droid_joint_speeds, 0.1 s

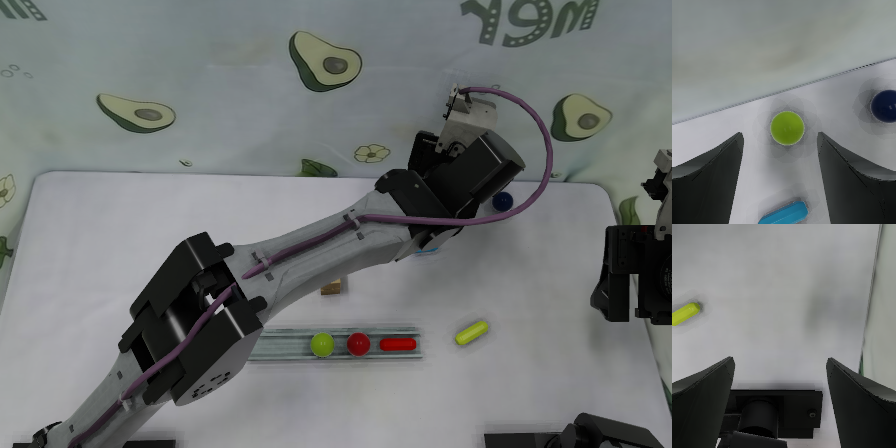R joints -15 57 57 -66 -5 -13, 183 -351 167, 41 -1 -91, -1 -100 1, 69. L joints -58 140 118 -24 -29 -27, 385 -169 79, 74 -26 -62, -32 -95 1, 56. Camera 42 2 729, 39 -2 -92, -2 -100 1

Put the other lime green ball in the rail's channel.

[-0.04, 0.01, 0.01, 0.00, -0.02, -0.04, 0.20, 0.00, 0.02, -0.15, 0.15, 0.00, 0.00, 0.37]
